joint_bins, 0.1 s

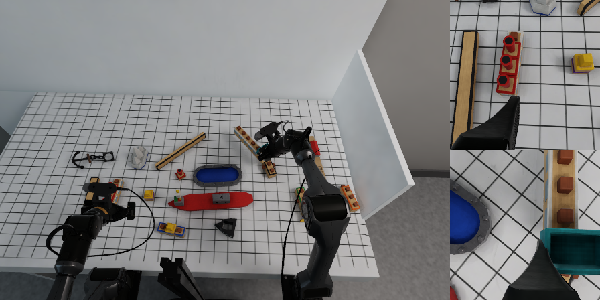R joints 6 110 -87 19 49 -41, 464 -187 115, 37 31 -88, 62 -79 -2, 51. L joints 1 44 -35 3 50 1, 211 310 163, 60 4 -80, 0 -100 -4, 100. Camera -101 -35 988, 54 0 -84, 3 -100 2

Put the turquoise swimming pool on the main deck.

123 123 137 129 124 128 100 128 128 128 128 128 128 255
